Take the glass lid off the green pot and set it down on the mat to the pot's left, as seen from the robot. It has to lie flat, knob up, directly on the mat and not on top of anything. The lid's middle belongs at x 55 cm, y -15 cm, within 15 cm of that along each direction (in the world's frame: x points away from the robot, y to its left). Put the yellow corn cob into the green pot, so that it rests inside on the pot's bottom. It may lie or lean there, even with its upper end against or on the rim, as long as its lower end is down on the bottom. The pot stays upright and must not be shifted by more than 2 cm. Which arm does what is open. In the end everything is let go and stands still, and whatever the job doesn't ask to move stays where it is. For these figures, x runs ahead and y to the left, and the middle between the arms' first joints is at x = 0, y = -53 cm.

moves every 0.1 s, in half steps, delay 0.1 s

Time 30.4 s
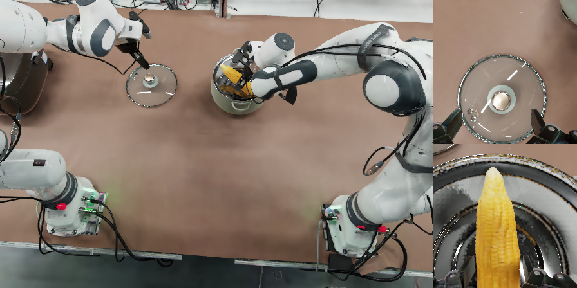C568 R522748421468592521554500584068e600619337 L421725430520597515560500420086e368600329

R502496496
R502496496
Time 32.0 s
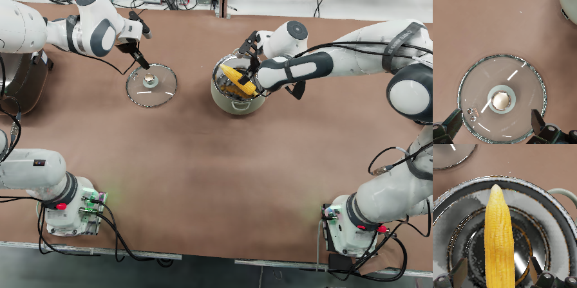C568 R528728418466592522554500584078e607607324 L421725430520597515560500420086e368600329

R547398460
R536426469
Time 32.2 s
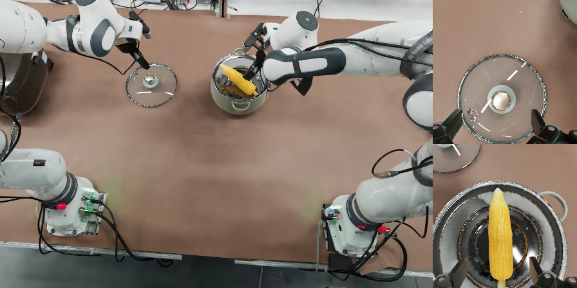C568 R531720416467592522554500584078e609604318 L421725430520597515560500420086e368600329

R521462480
R509486489
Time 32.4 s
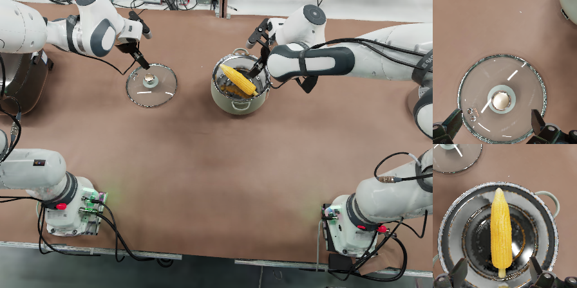C568 R534713414468592522554499584078e610600312 L421725430520597515560500420086e368600329

R504498496
hold
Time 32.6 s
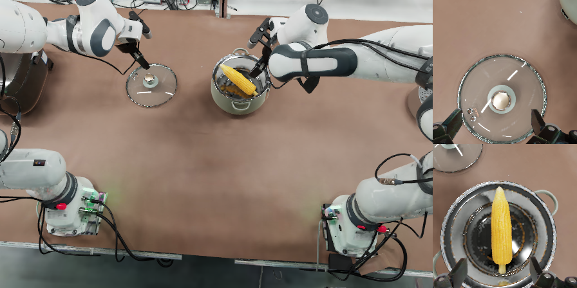C568 R534714413468592522554498584078e610600310 L421725430520597515560500420086e368600329

hold
R498494502
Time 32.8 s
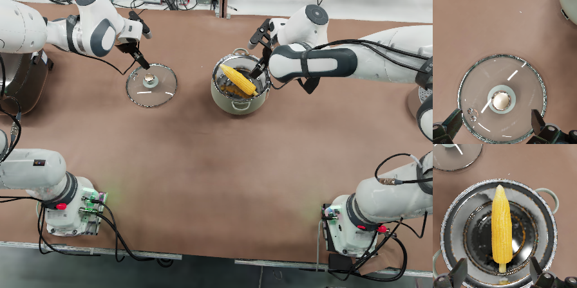C568 R534714413469592522554499584078e610600310 L421725430520597515560500420086e368600329

R496494502
R496494502
R496494502
R496494502
R496494502
R496492502
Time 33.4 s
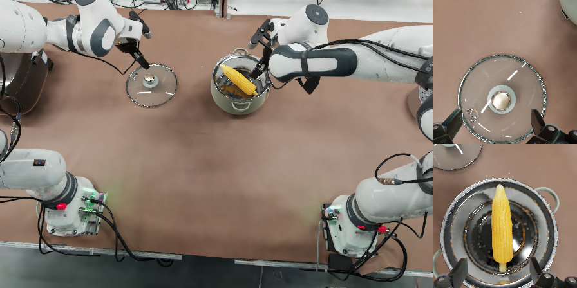C568 R535714413469593521554499584078e610600310 L421725430520597515560500420086e368600329

R494492504
R496494504
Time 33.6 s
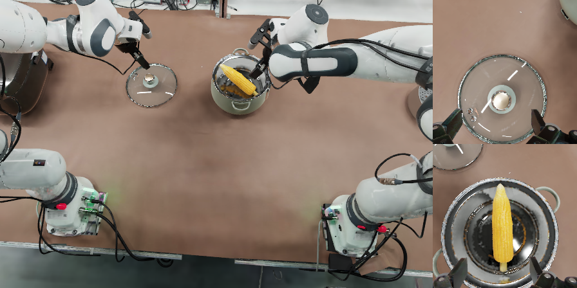C568 R534714413469593521554500584078e610600310 L421725430520597515560500420086e367600329

R496496504
R498496504
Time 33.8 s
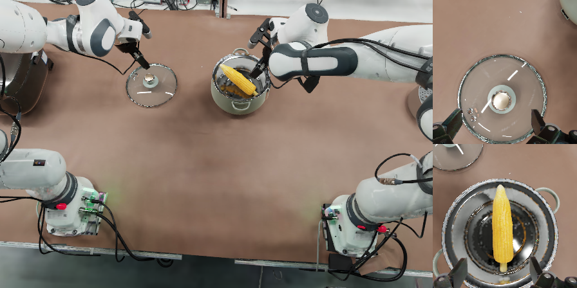C568 R534713413468593521554500584078e610600310 L421725430520597515560500420086e367600329

R498496504
R498496504
R496498502
R496498502
R496498502
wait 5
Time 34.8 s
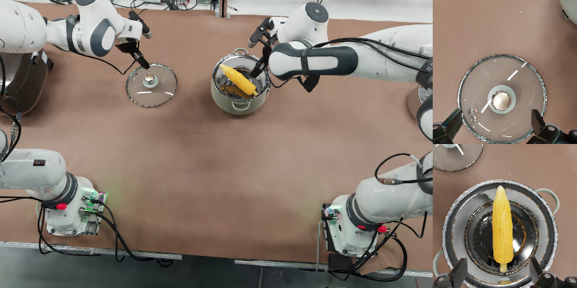C568 R534713413468593521554500584078e610600310 L421725430520597515560500420086e367600329

hold
hold
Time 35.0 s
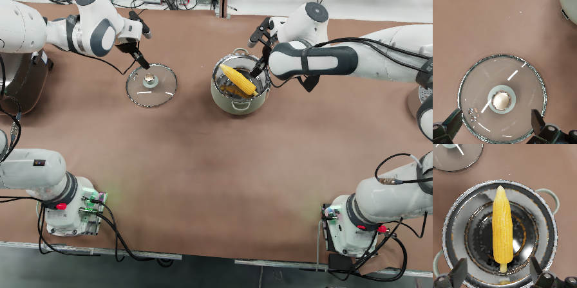C568 R534713413468593521554500584078e610600310 L421725430520597515560500420086e367600329

done
